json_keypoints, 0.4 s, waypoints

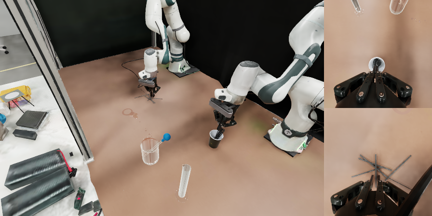R 409 -279 13, 0 0 -100, 55 -84 0, 16. L 347 320 140, 19 -1 -98, 2 -100 1, 2. Camera 924 659 789, -41 -64 -65, -84 54 0
{"right": {"points": [409.0, -278.8, 133.2, 398.6, -263.5, 13.3, 418.5, -293.9, 13.2]}, "left": {"points": [324.4, 320.2, 258.2, 347.2, 308.5, 140.5, 346.9, 330.6, 140.3]}}

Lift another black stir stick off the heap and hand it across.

{"right": {"points": [409.7, -279.2, 132.9, 403.9, -270.8, 12.9, 414.9, -287.5, 12.9]}, "left": {"points": [327.0, 319.7, 251.4, 349.6, 302.3, 133.7, 349.1, 335.0, 133.3]}}
